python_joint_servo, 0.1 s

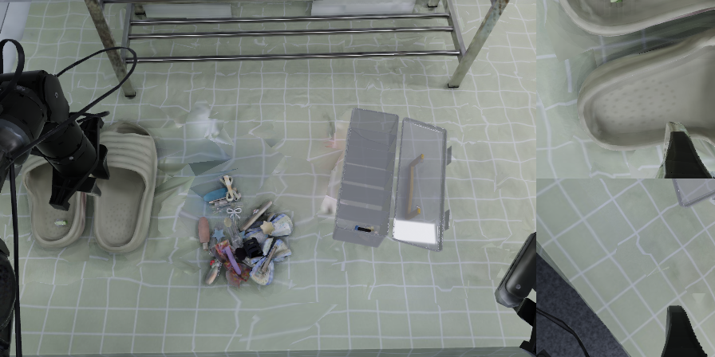R joints -3 41 -35 11 66 -61, 153 -271 161, 39 12 -91, 78 -57 26, 30. L joints 5 99 -73 -3 65 -75, 335 312 105, 2 -3 -100, 98 -21 2, 25. Camera 9 49 761, 45 0 -89, -1 -100 0
right.servo_j([-0.052, 0.715, -0.618, 0.199, 1.148, -1.071])
right.gripper.move(0.030)
left.servo_j([0.087, 1.729, -1.275, -0.058, 1.142, -1.306])
left.gripper.move(0.025)

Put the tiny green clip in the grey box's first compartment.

left.servo_j([0.201, 1.716, -1.211, -0.038, 1.136, -1.350])
left.gripper.move(0.024)
